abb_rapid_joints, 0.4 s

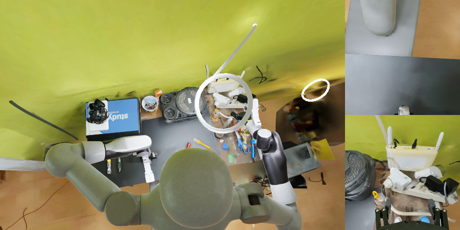R joints -18 44 15 -119 51 46 -4, 458 -332 212, 81 14 -57, 16 -99 -2, 69. L joints -90 48 129 -117 19 -5 -56, 242 183 68, -11 -2 -99, -21 98 0, 20. Camera 33 40 1360, 34 0 -94, -6 -100 -2
T_ROB_R: MoveAbsJ [-18.1,44.3,14.7,-119.1,50.7,46.1,-4.4], vmax, fine, tool0;
T_ROB_R: g_MoveTo 69.4;
T_ROB_L: MoveAbsJ [-90.5,48.3,129.1,-116.9,18.6,-4.9,-56.3], vmax, fine, tool0;
T_ROB_L: g_MoveTo 20.0;

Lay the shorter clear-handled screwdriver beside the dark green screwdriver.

T_ROB_L: MoveAbsJ [-90.2,60.4,129.5,-118.4,27.8,-15.6,-56.2], vmax, fine, tool0;
T_ROB_L: g_MoveTo 0.0;
